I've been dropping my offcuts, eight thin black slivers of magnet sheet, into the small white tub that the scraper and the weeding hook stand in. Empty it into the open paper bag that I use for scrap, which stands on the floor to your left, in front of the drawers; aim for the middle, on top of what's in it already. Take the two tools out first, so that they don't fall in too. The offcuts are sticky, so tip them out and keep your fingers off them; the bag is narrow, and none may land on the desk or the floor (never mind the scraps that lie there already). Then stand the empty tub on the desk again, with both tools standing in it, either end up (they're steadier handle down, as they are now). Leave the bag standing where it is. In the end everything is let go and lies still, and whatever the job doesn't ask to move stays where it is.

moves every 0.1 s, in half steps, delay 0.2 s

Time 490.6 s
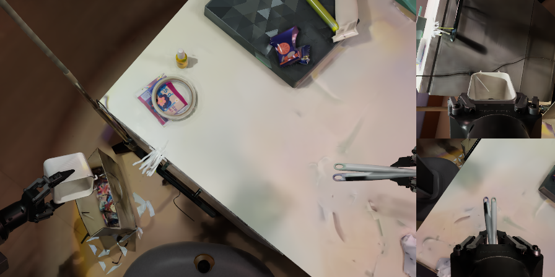C581 R582670266481598503511499599019e615533205 L431744267565555552478580444077e373632169

L473554525506506517490e513526531
L470560530505506520490e516528539
L479540518503504514490
L481540519505502513490
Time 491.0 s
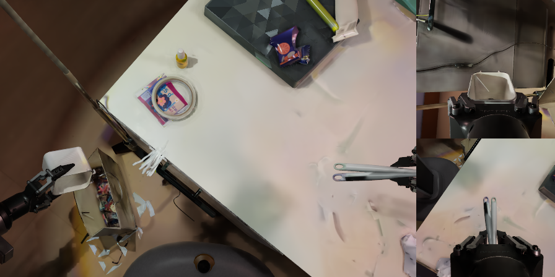C581 R582670266481598503511499599019e615533205 L425756273560561552464578448077e376639175

L475556524505506520490
L473560531505506520490
L478538521505504513490
L476542517505504513490
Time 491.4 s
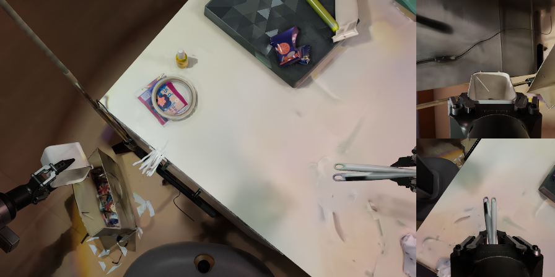C581 R582670266481598503511499599019e615533205 L421766278554567551453574453077e380645180

L472556523504506518490
L472556529505504520490
L477540519505502513490
L481534513503504509490
